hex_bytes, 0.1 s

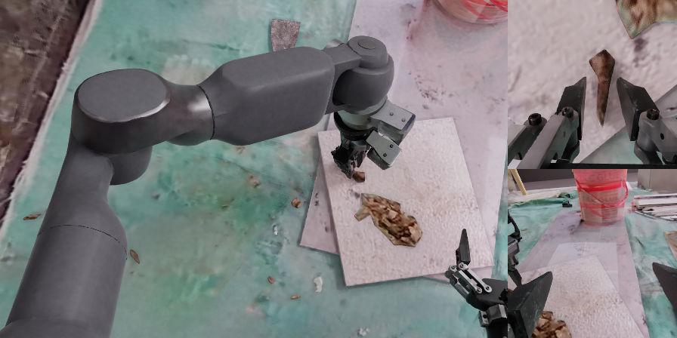R 359 834 228, 14 26 95, 99 0 -15, 88. L 186 996 401, 13 99 -10, -61 0 -80, 27. Camera 1028, 0 93 37, 100 0 0

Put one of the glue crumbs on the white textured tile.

8008008008008008000008008008008008008009DD
